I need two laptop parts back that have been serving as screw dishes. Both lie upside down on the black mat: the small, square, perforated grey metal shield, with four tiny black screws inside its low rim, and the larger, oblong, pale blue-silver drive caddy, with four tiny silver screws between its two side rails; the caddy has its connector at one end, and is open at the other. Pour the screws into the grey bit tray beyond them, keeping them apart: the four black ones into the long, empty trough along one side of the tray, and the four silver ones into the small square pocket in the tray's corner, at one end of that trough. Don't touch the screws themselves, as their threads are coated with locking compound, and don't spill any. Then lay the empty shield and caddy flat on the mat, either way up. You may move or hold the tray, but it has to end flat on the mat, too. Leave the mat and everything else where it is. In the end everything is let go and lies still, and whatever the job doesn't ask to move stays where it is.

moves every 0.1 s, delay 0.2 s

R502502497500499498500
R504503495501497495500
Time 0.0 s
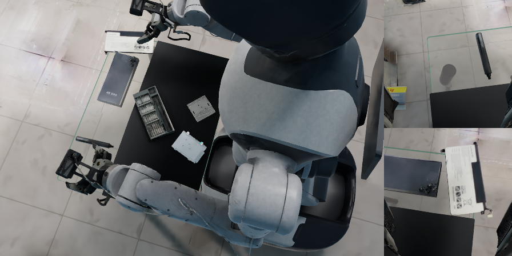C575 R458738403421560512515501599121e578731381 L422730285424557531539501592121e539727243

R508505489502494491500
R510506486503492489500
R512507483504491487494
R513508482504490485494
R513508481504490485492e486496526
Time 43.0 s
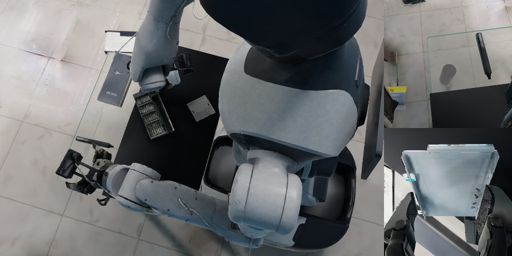C575 R476768372510592538525535410070e499642375 L422730285424557531539501592121e539727243

R499499500501500495490e498508504
R498499500501500495490e498509506
R498500498500501494490
R498499499501500493490
R497499500501499493490
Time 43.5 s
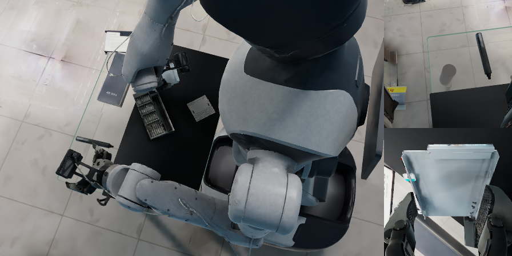C575 R476767372519590540529533410070e499645375 L422730285424557531539501592121e539727243

R497499499501499493490e498512501
R497500500501500497490e498509504
R499502498
hold
hold
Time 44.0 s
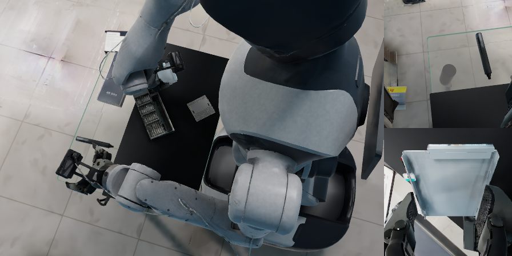C575 R475766372525588541532533411070e498647375 L422730285424557531539501592121e539727243

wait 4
R504499493498501501490
R507497487497502503490
R512496477494505505490
R515496470493508507490e503493519
R511497480495506504490e502497515
R512499478494507504490
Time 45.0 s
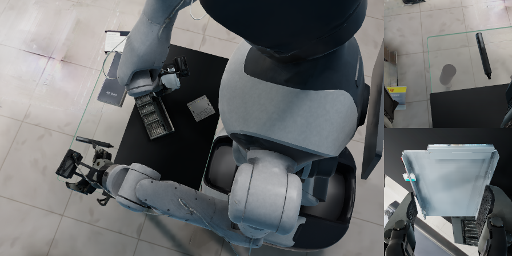C575 R479766363521592534522529407070e499646378 L422730285424557531539501592121e539727243

R513501473494510507490
R515500474495508504490
R515502474495509504490e500501503
R514503470494512507490e500503503
R512502478496507505490
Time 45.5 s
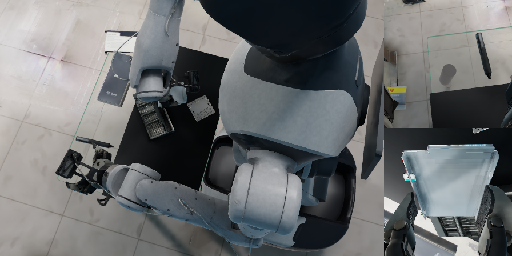C575 R485766350515597521502521402070e499647385 L422730285424557531539501592121e539727243

R513503477496508504490
R514504471496513507490
R514503476496509504490e498503494
R514503476497509503490e498497486
R509503475499512508490
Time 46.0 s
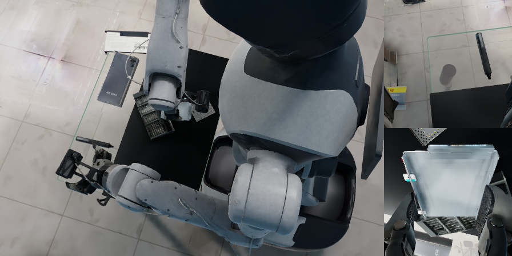C575 R491768338510599512484513402070e499651386 L422730285424557531539501592121e539727243

R510503478498507505490
R512503477498508504490e498495477
R510504471497513507490e498494470
R512505468499513509490
R513506467499514508490
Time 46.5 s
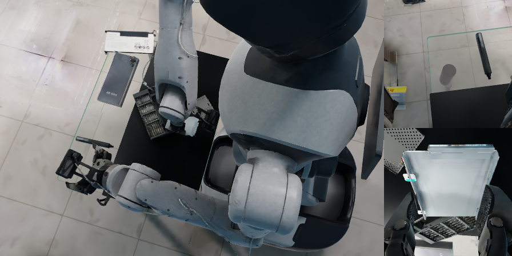C575 R495769325499600507459506409070e498653377 L422730285424557531539501592121e539727243

R514509467499513507490
R511511472499511506490e498533488
R507509482500507503490e499533500
R507512489499504500490
R502514494499502500490
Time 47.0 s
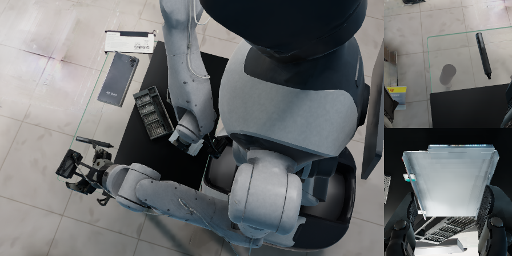C575 R499773313490599508443500418070e497659368 L422730285424557531539501592121e539727243

R502514496500502501490e502525504
R502512496e502526507
R503507497
R501505499
R499506500
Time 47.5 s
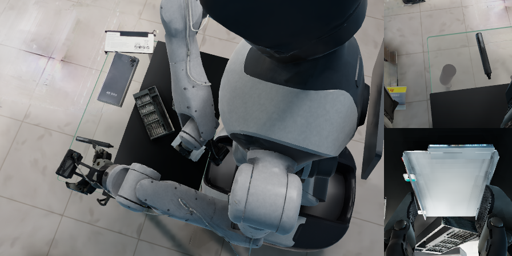C575 R500779311489599508440500420070e498671370 L422730285424557531539501592121e539727243

R499507500e503518508
R500507499e504520510
R502508499
R501506499
R499503500
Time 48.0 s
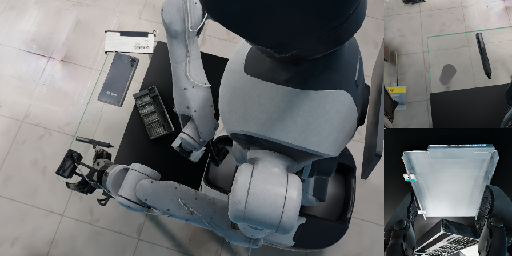C575 R500782311489599508440500420070e499676372 L422730285424557531539501592121e539727243

Re501505504
Re501505504
hold
hold
hold
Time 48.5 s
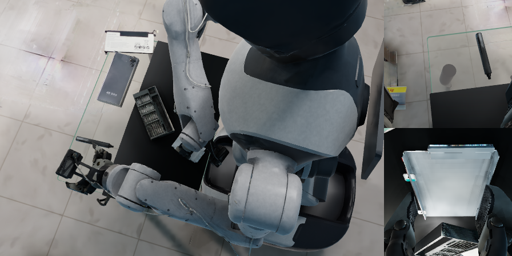C575 R500782311489599508440500420070e499678372 L422730285424557531539501592121e539727243

R500500500500500500527
R500500500500500500527
R500500500500500500520
R500500500500500500505
hold
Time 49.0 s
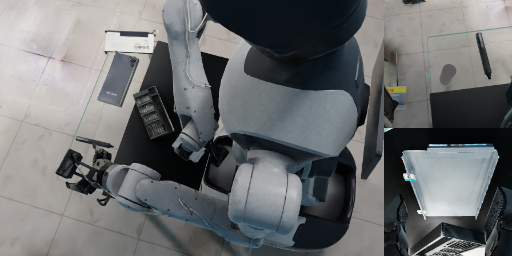C575 R500782311489599508440500420095e499677373 L422730285424557531539501592121e539727243

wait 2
R500490500
R500480500
R496471503498500499500
R492467507497501497500e498483525
R483472515494503494500e501484537
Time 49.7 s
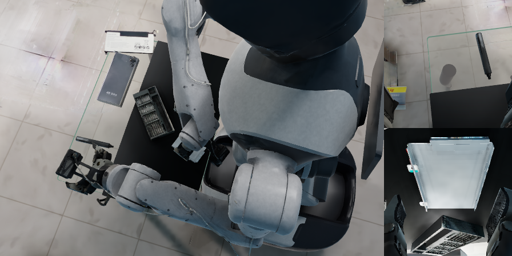C575 R500774312491599506440500420096e499674378 L422730285424557531539501592121e539727243

R477479520492504491500
R477486521494504493500
R475490521493504493500
R475492523491504491500
R477494521493505493500e506485522
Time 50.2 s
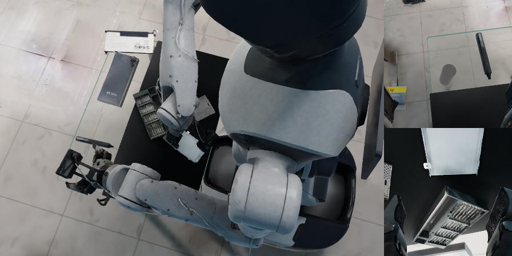C575 R492766319504600495438499421096e500668391 L422730285424557531539501592121e539727243

R479495520493505492500e505484517
R475493524492503491500
R476495522494504493500
R477495520493505493500e501482504
R478493521492503491500
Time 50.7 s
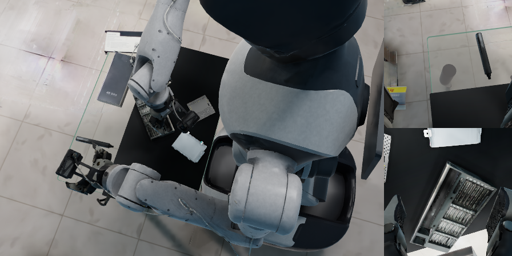C575 R481763329520595478432498426096e503664401 L422730285424557531539501592121e539727243

R475494523496503494500
R481496518496503494500e498490495
R485496514495502494500e497491492
R484497514497502496500
R487497511497502497500
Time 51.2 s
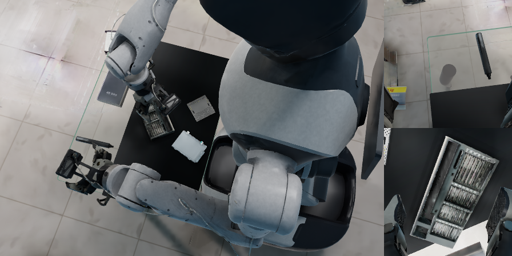C575 R473760337530590468429499429096e503660401 L422730285424557531539501592121e539727243

R492498507498501497500
R494499505498501497500e495490486
R495499503e494487483
R494499507500500499500
R495498505499500498500
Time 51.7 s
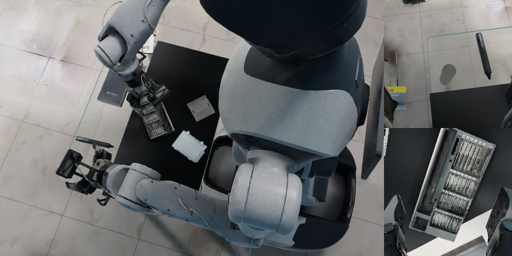C575 R469760341534586463427499431096e501658397 L422730285424557531539501592121e539727243

R495499505498500498500e496495488
R495500503e496494485
R497500504
hold
hold
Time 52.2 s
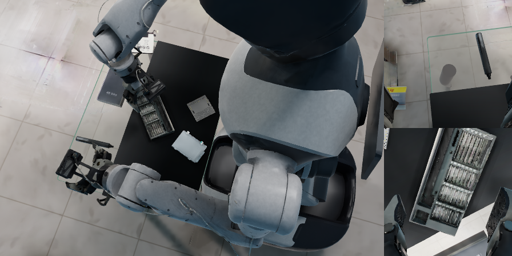C575 R466759343536585461427499431096e500656393 L422730285424557531539501592121e539727243

hold
hold
hold
hold
hold
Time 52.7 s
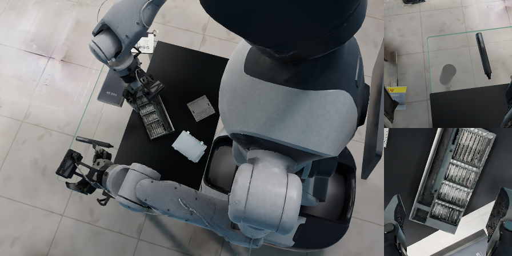C575 R466759343536585461427499431096e500655392 L422730285424557531539501592121e539727243

hold
hold
hold
hold
hold
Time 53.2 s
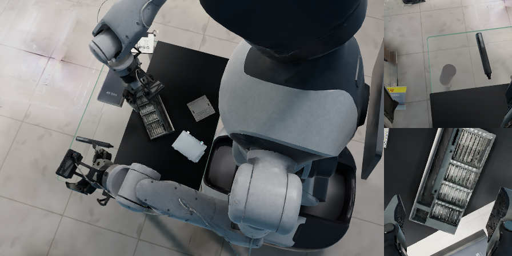C575 R466759343536585461427499431096e500655392 L422730285424557531539501592121e539727243

hold
hold
hold
hold
hold
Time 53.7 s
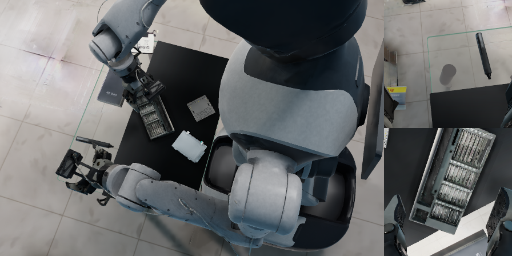C575 R466759343536585461427499431096e500655392 L422730285424557531539501592121e539727243

done
